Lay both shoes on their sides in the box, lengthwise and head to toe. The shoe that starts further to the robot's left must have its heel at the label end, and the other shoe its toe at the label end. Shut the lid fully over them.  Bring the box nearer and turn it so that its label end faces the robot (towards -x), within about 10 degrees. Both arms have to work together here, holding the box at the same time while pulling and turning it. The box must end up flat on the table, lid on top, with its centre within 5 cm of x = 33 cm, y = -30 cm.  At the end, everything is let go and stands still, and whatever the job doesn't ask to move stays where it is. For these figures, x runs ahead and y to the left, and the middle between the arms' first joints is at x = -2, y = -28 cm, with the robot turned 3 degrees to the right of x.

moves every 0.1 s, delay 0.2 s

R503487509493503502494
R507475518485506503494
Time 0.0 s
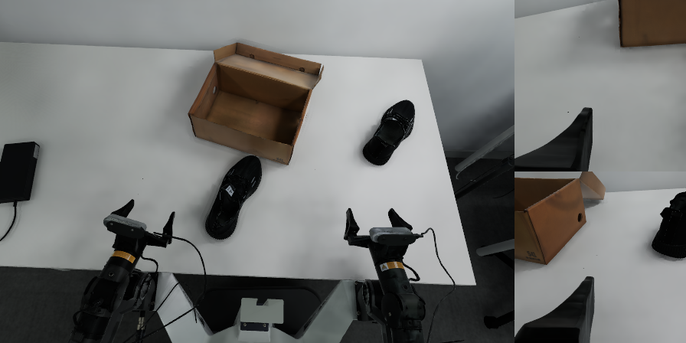C566 R571690303496531595600507502101 L434697306519538591596513475100

R510468529483508504490
R512471535484509504493
R511481532486508503500
R511488534487508502493
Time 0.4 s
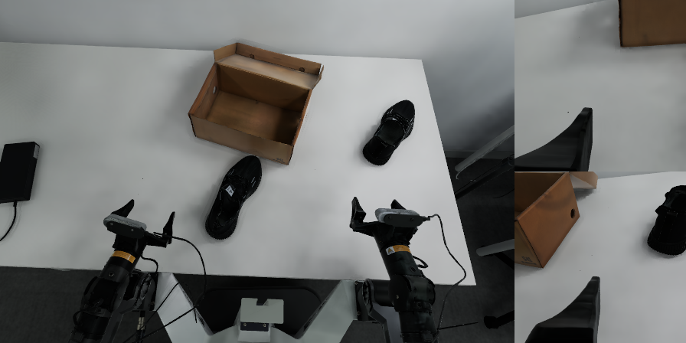C566 R573683309500545590599510495091 L434697306519538591596513475100

R512492538487508502493
R513493542486508502500
R513495543487507501494
R513498543487507501494
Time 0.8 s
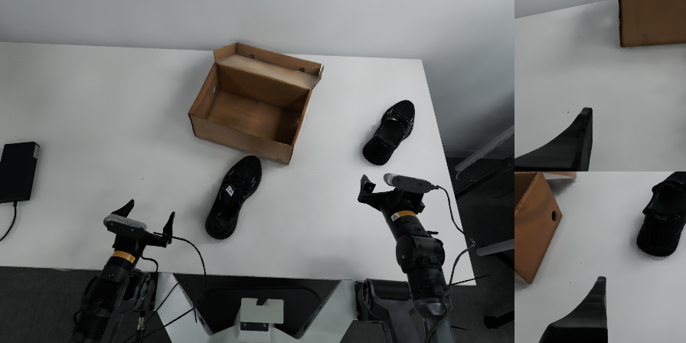C566 R576679318505557582598513485083 L434697306519538591596513475100

R515500543487508501500
R512501530491506501500
R512502530491506501494
R513503534489506501494
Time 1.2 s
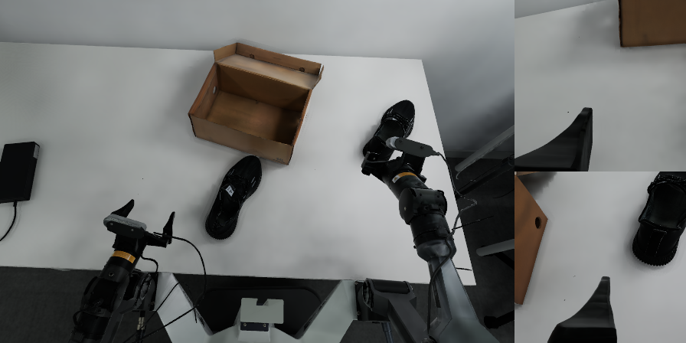C566 R580679334509570570596513475078 L434697306519538591596513475100

R515504541487508501500
R512504530491506501500
R513505529490506501493
R514506533488507501493
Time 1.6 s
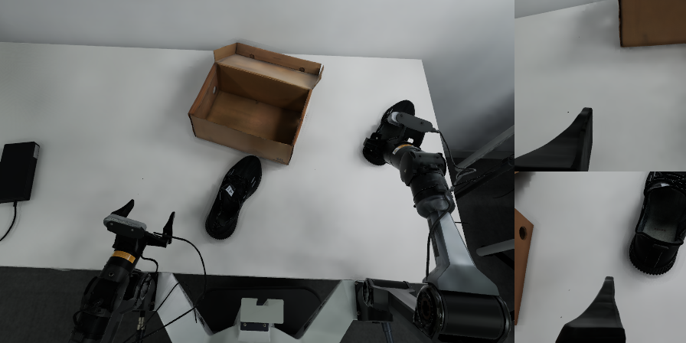C566 R583680345511579561594512467072 L434697306519538591596513475100

R515507537486508501500
R516512537485509502494
R517515534485509501494
R516515529486508501500
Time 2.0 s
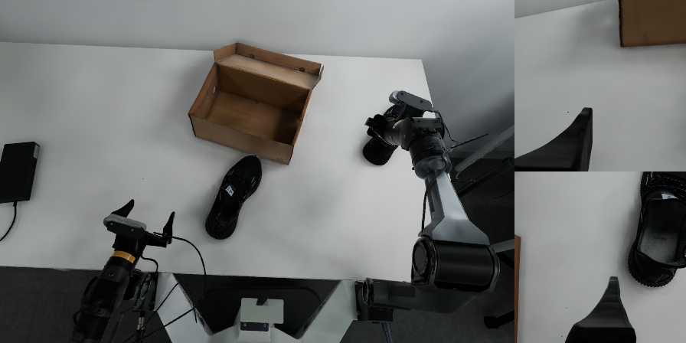C566 R586682355512585551592510461066 L434697306519538591596513475100

R513511519491506500500
R512511514492505500493
R512511512493505500493
R512511512493505500500
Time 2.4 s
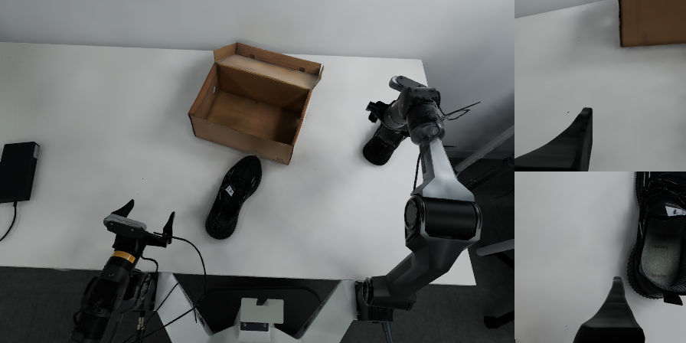C566 R590687365513593536588505452059 L434697306519538591596513475100

R511510509494505500500
R510508508495504500500
R509506507496503499500
R509506506496503499500
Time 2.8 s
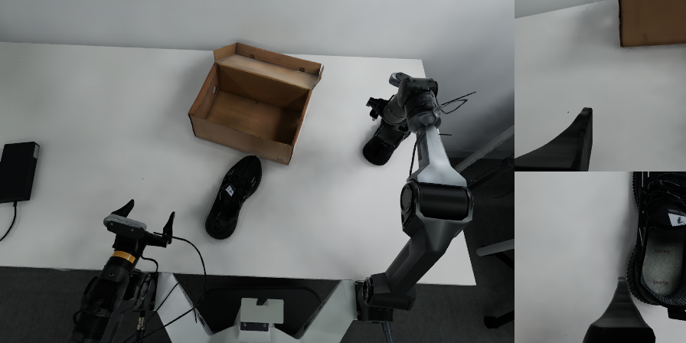C566 R592690369513595528586503449054 L434697306519538591596513475100

R509506506496503499500
R509506506496504500500
R508505504497503499500
R508503502498502499500
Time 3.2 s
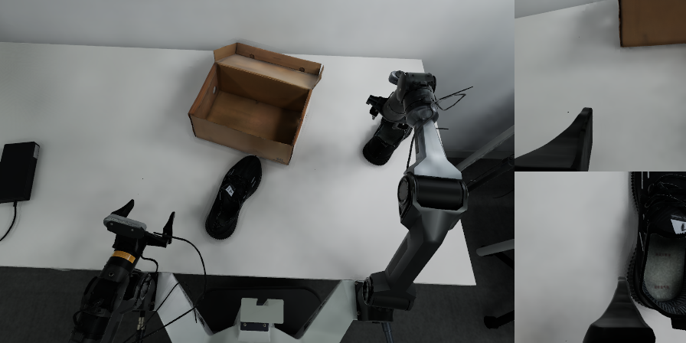C566 R593692371514596524585502447054 L434697306519538591596513475100

R507501501
R506500501
R506500500
R506500500
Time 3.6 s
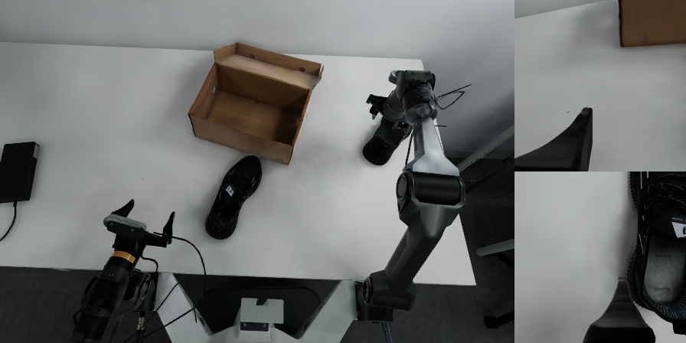C566 R593693372514596522584501446054 L434697306519538591596513475100

R505500500
R504500500
hold
hold
